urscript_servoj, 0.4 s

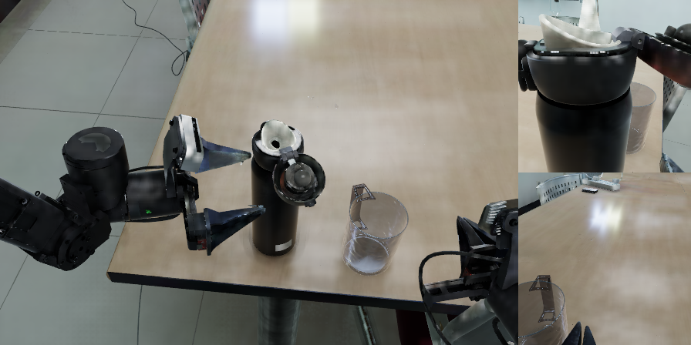R joints 8 37 11 16 -11 -3, 284 -230 156, 92 33 -19, 33 -94 0, 0. L joints -24 100 32 63 45 4, 321 32 140, 37 -93 -6, -93 -37 0, 88. Camera -62 -50 599, 66 11 -75, 17 -99 0
servoj([0.1361, 0.6425, 0.1836, 0.2867, -0.1980, -0.0562]) # right
rq_move(255) # right
servoj([-0.4159, 1.7390, 0.5672, 1.0912, 0.7917, 0.0741]) # left
rq_move(2) # left

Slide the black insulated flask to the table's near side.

servoj([-0.5043, 1.8397, 0.6798, 1.0806, 0.6876, 0.0575]) # left
rq_move(116) # left
